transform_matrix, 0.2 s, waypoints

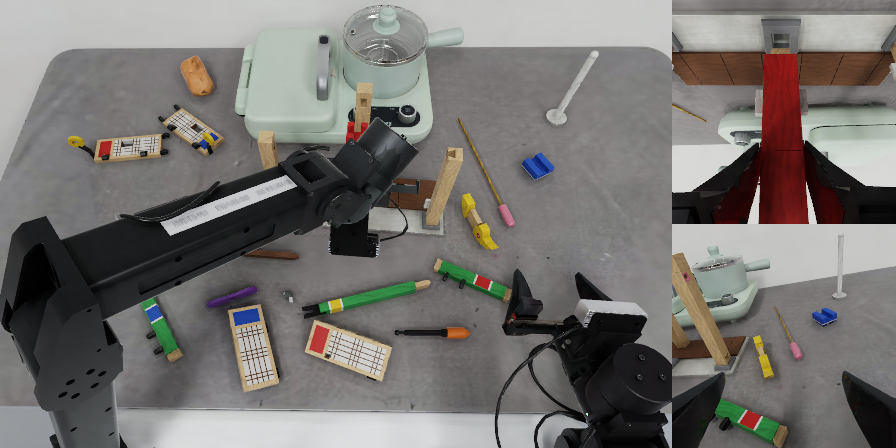R 243 -295 112, 97 7 -24, 3 -98 -18, 91. L 396 -25 142, 67 -7 -74, 8 100 -2, 28. Camera -2 -1 702, 49 1 -87, 1 -100 0
right matrix: 0.244 0.027 0.969 0.243 -0.164 -0.984 0.068 -0.295 0.956 -0.176 -0.235 0.112; gripper: 0.091
left matrix: -0.735 0.084 0.673 0.396 0.047 0.996 -0.073 -0.025 -0.677 -0.022 -0.736 0.142; gripper: 0.028

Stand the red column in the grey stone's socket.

left matrix: -0.710 0.077 0.699 0.404 0.054 0.997 -0.056 -0.026 -0.702 -0.002 -0.712 0.130; gripper: 0.015
